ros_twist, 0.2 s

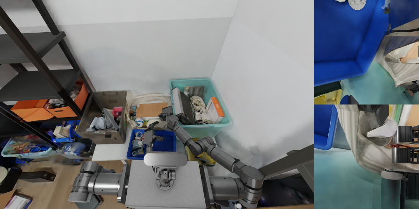R 626 -39 165, -9 -15 -98, -93 38 3, 21, tips -62 -76 128, -63 -102 126, -39 -119 125, -6 -90 64. L 440 40 187, 23 -76 -60, 91 39 -15, 124, tips -62 52 146, -101 201 122, -69 212 123, -11 105 32. Camera -111 8 1214, 66 5 -75, 3 -100 -3

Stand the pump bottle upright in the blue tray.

right_twist: {linear: {x: 0.004, y: -0.003, z: -0.008}, angular: {x: 0.00, y: 0.00, z: 0.00}}
right_gripper: {position: 0.018}
right_thumb: {thumb_x: 0.001, thumb_y: -0.006, thumb_z: -0.006}
right_index: {index_x: 0.000, index_y: 0.000, index_z: 0.000}
right_middle: {middle_x: 0.008, middle_y: 0.021, middle_z: -0.017}
right_ring: {ring_x: 0.000, ring_y: 0.000, ring_z: 0.000}
left_twist: {linear: {x: 0.000, y: 0.000, z: 0.000}, angular: {x: 0.00, y: 0.00, z: 0.00}}
left_gripper: {position: 0.124}
left_thumb: {thumb_x: 0.000, thumb_y: 0.000, thumb_z: 0.000}
left_index: {index_x: 0.000, index_y: 0.000, index_z: 0.000}
left_middle: {middle_x: 0.000, middle_y: 0.000, middle_z: 0.000}
left_ring: {ring_x: 0.000, ring_y: 0.000, ring_z: 0.000}
